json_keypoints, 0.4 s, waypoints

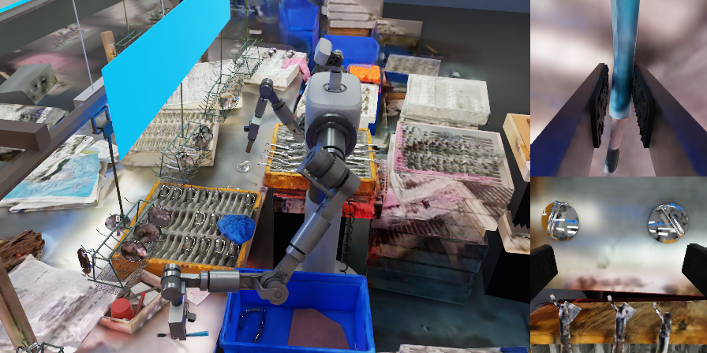R 392 -421 299, 25 1 -97, -1 -100 -2, 94. L 464 625 132, 0 -1 -100, -21 98 -1, 16. Camera 36 1616 1520, 11 -82 -56, -99 -14 0
{"right": {"points": [361.8, -422.9, 415.5, 393.0, -364.3, 300.4, 391.3, -478.3, 298.4]}, "left": {"points": [464.7, 625.6, 252.2, 460.2, 642.1, 132.1, 467.9, 607.0, 132.4]}}

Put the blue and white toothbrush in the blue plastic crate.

{"right": {"points": [361.9, -423.0, 415.5, 393.0, -364.3, 300.5, 391.3, -478.3, 298.4]}, "left": {"points": [412.7, 620.1, 338.1, 415.1, 615.4, 217.8, 419.9, 596.1, 220.4]}}
